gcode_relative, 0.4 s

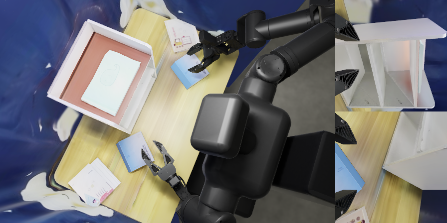R 253 -330 135, 58 39 -71, 42 -89 -15, 82. L 264 101 178, 86 -51 0, -51 -86 -5, 54. Camera 169 116 1287, 7 -16 -98, -92 -39 0

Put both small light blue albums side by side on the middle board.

T1 G91 G1 X-9.6 Y-29.5 Z-45.1 A-8.8 B-0.6 C3.7 S90.0
T2 G91 G1 X7.1 Y9.2 Z-18.9 A8.6 B1.6 C-0.7 S56.3
